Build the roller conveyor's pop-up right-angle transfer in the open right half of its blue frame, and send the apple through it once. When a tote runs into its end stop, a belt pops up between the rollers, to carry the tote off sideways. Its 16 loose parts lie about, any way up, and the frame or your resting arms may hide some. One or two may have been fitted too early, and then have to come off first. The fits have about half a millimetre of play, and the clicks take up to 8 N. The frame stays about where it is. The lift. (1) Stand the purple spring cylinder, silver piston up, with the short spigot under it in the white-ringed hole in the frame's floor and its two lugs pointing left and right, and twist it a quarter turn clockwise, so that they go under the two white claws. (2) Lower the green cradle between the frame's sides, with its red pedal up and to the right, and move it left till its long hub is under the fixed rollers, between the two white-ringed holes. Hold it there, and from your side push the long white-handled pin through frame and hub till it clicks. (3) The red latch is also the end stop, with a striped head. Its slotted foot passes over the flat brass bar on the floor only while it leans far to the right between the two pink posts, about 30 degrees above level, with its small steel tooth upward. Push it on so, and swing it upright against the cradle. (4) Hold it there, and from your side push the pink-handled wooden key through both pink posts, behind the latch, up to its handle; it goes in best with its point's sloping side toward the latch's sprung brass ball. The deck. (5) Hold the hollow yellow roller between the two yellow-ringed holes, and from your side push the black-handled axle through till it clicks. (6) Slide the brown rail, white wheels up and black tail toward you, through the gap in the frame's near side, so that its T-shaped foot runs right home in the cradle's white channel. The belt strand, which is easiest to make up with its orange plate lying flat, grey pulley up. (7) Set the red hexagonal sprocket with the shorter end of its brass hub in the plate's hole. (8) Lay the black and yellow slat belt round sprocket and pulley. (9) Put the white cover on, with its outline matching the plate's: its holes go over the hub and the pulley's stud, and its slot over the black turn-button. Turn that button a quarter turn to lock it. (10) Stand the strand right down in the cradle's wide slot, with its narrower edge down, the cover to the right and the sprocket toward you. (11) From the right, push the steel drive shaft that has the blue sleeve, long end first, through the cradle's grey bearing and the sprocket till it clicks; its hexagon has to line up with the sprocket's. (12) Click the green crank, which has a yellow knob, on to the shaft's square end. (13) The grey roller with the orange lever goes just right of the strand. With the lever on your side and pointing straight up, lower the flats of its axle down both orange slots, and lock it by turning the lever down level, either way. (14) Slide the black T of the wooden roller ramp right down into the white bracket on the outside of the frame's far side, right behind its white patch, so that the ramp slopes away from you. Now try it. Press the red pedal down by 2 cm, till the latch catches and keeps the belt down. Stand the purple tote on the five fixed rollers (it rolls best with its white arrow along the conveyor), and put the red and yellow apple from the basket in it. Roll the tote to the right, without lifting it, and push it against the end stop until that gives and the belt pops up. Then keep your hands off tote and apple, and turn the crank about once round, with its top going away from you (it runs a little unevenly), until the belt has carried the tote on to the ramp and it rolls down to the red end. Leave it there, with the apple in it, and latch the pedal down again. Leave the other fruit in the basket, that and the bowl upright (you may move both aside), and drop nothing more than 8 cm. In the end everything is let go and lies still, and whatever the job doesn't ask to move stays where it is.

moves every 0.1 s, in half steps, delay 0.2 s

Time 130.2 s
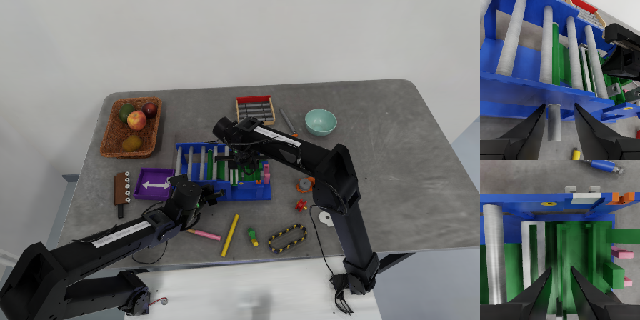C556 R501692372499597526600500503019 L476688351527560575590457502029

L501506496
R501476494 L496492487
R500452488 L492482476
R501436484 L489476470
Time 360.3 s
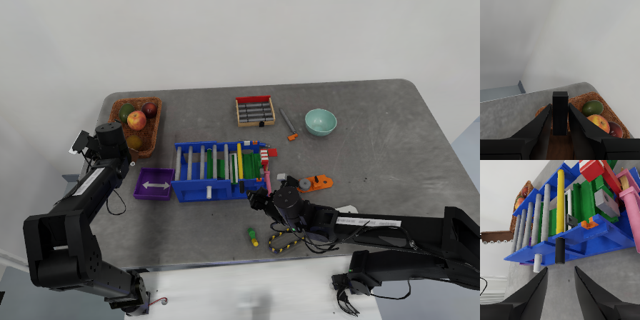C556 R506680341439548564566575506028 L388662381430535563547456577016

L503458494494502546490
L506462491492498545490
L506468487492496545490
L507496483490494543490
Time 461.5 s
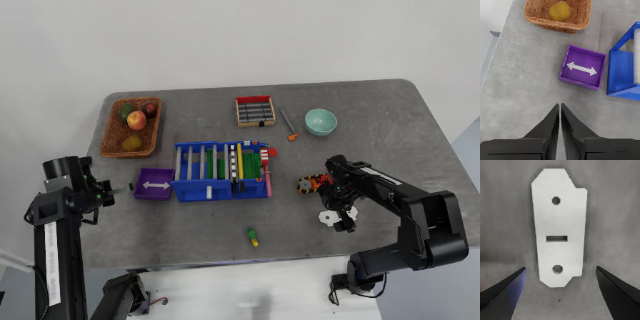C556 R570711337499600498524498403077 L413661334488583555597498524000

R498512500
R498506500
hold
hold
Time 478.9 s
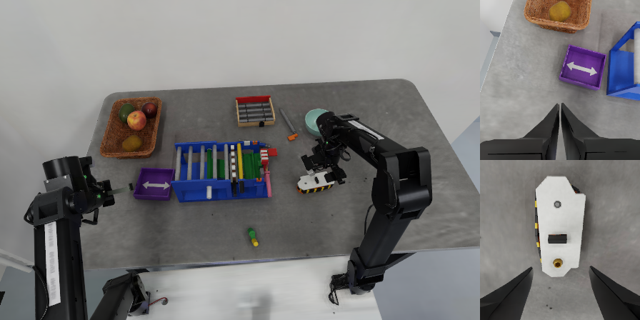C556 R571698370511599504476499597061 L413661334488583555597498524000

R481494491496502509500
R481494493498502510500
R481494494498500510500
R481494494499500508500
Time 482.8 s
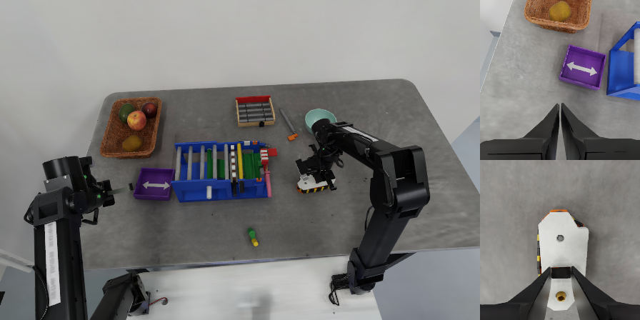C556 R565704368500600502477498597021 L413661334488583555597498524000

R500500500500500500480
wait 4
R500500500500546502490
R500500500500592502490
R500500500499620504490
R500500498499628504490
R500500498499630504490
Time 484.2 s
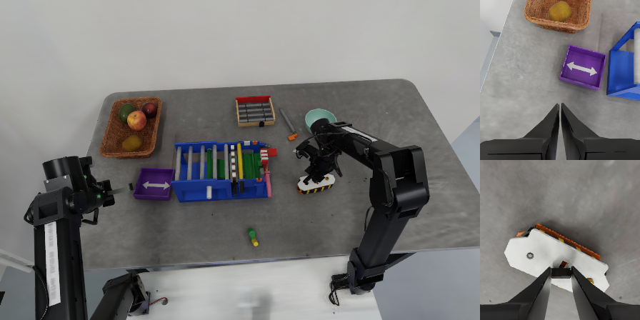C556 R564704367500600501579499562021 L413661334488583555597498524000

R498500500500538502490
R498500502500510502490
hold
hold
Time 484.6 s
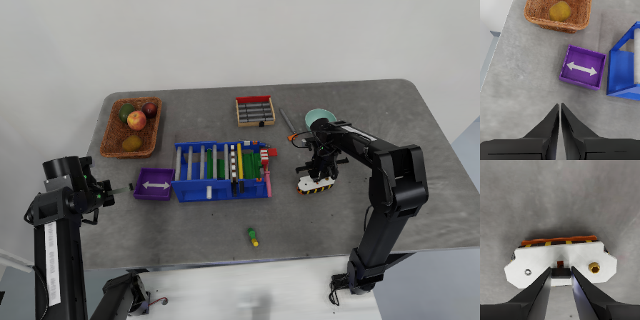C556 R564704367500600501598499520021 L413661334488583555597498524000

hold
R498484500 L521498520506500499540
R498468500 L543496542513500496540
R500456502 L553494554519498493540
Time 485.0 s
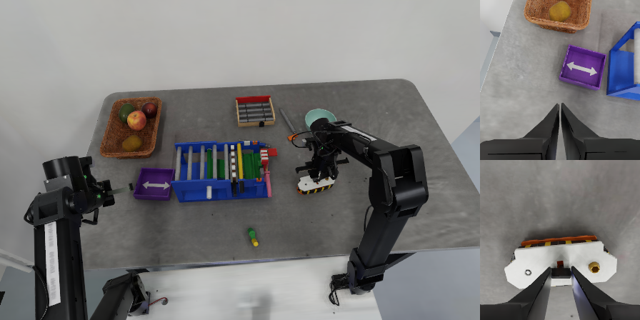C556 R564704367500600500598500519021 L414661334489582555597498523005

R507462507 L533496541515496495524
R505452507505500497490 L537496533514496492511
R505436505 L551494536516498491500
R503420507505502497490 L564494540518498489500
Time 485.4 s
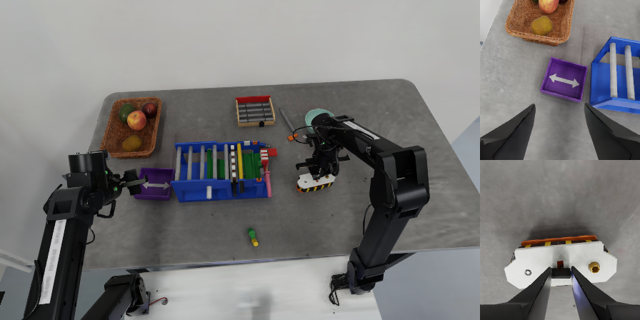C556 R563699367498600498598502519021 L423660342493577563598493520053

R503442505505502497490 L541494530514496492500
R494448501504510499490 L542494524514496488500
R483440503504518501490 L555496522515498484500
R474428508508524503490 L571494525517500483500
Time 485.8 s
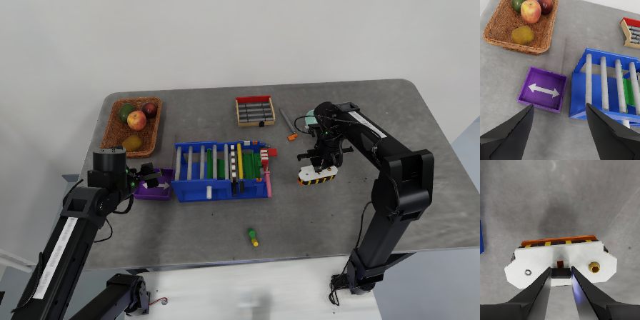C556 R562689367497600499598503517021 L434659347498572570597485518055

R485448505506518501490 L547494521514498488500
R486458501504520503490 L546496514513498486500
R482456501506524503490 L559500509514498480500
R473450503507526505490 L574500507514500476500
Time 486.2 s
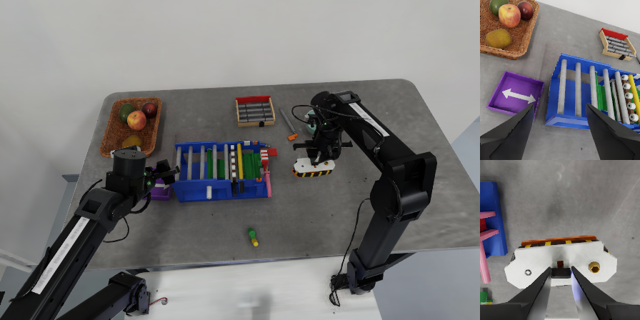C556 R558679368494600501600506506021 L445659351506566575596475515055

R483464503506520503490 L548496507511498484500
R485464503504520503490 L546496502511498482500
R482458501503524505490 L560502495510500477500
R471452501505528507490 L573504491511502474500
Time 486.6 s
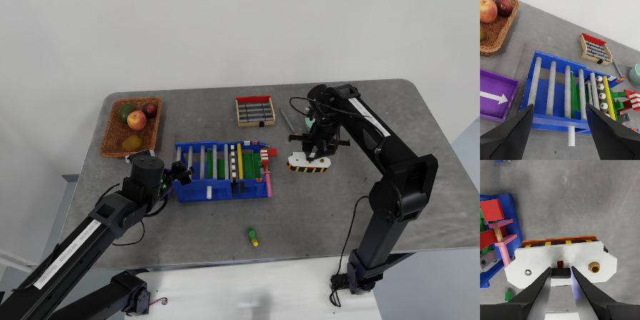C556 R553673368490599503599510492021 L457659351515559579592463510055

R484468501504520503490 L545498498509498481500
R484470499504520503490 L542500491507498481500
R480466498503524505490 L554504483506500477500
R472458497503528507490 L563506479507502473500
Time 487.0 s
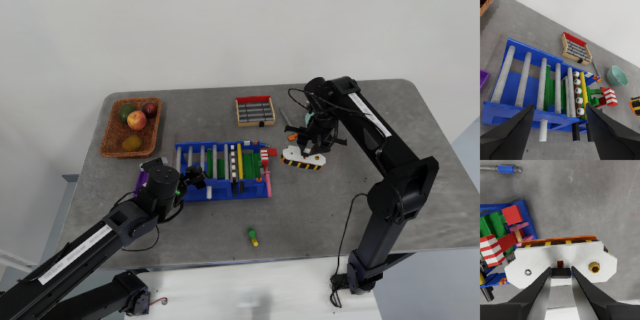C556 R547667368486599505597515478021 L469660349524552582587450506055

R470458495503530509490 L562504473506502469500
R471462493500532510490 L561504466506502469500
R475466493501528508490 L552504469503502470500
R473468491500530510490 L549502466502502468500
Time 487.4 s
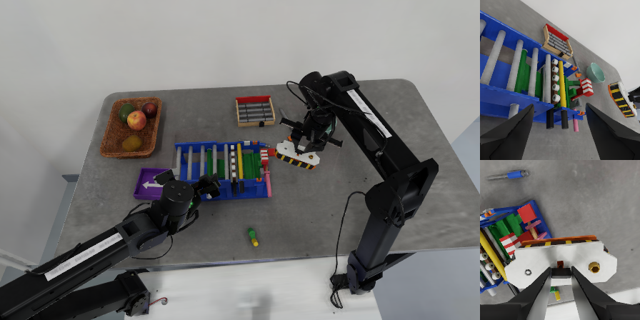C556 R541661366481598506591520463021 L481661343536545582577436501055

R472468489498532510490 L550504458500504467500
R475472491501528508490 L541504463501504472500
R472472489498530512490 L519500483501500484500
R466472486496536513490 L504496499501496492500
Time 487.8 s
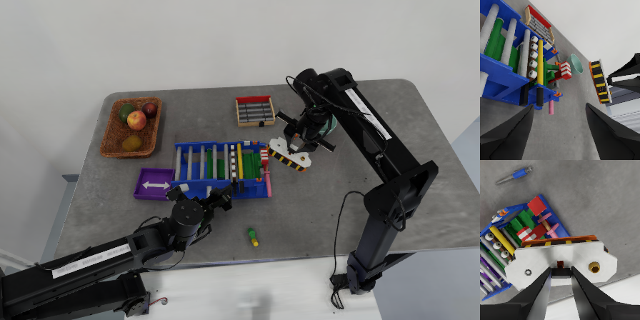C556 R535656364475597506581524446021 L491663335548537580564423498055

R458472482495540517490
R457476482495540517490
R458488482493542517490 L498502502
R459498480489542516490 L498502502
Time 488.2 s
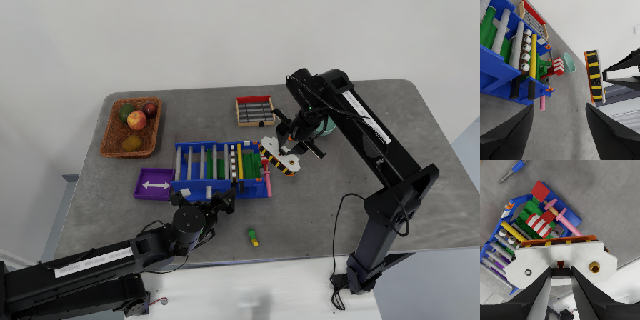C556 R527653360468595506565527429021 L493662334550534580559419498055

R461502479487540518490
R459504478487540518490
R462510477485538518490
R460512476485538518490
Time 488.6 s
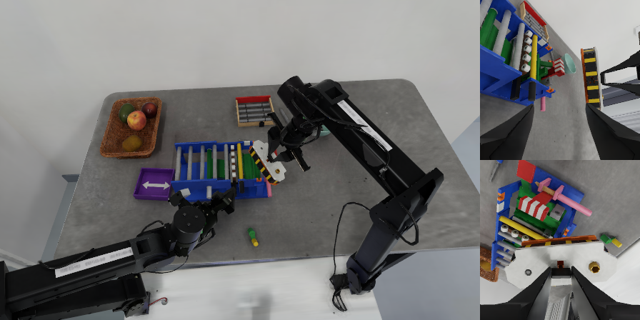C556 R519654355460592505544524413021 L493662334549534580559419498055

R462516475483538517490
R462518473483538517490
R466516474483534515490
R474512477485530514490
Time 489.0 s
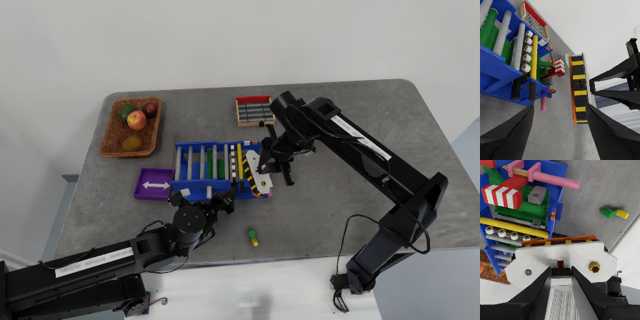C556 R512659348453588502521514403021 L493662334549534580559419498055

R479508482488524512490
R487500494494516509490
R489498496497512508490
R491498492499512508490
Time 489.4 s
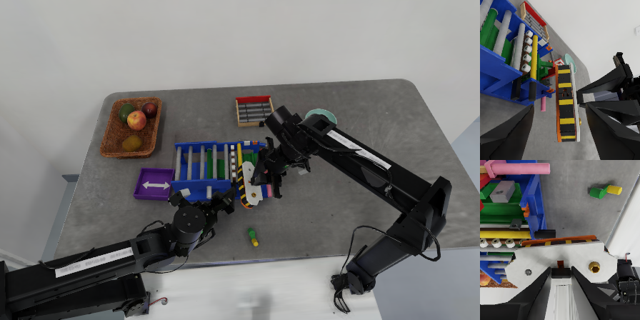C556 R508663343448585500504503400021 L493662334549534580559419498055

R492500490497510506490
R491498492497510506490
R491500494497510506490
R491500492497508506490
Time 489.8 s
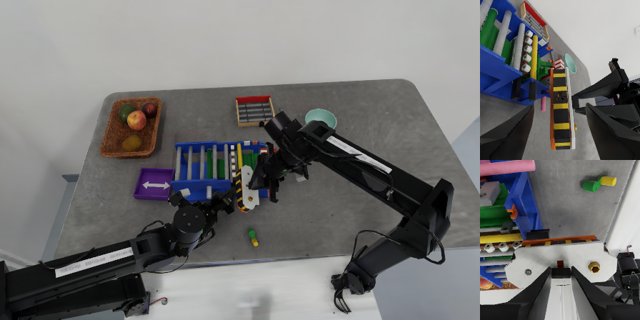C556 R506664341446584499498498400021 L493662334549534580559419498055

R491498494497508506490
R494494499501506506490
R496492501503504505490
R497490504506502503490
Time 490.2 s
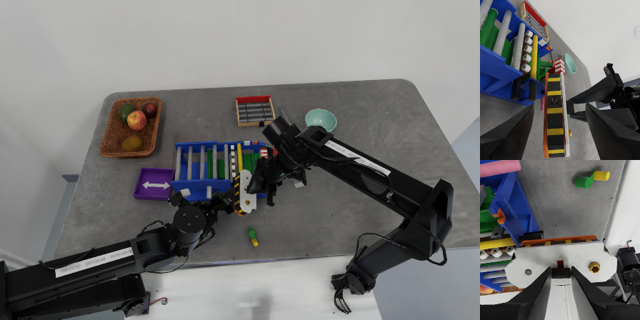C556 R505666339444583498493493400021 L493662334549534580559419498055

R497490504
R499490504
R499490506
R501494506
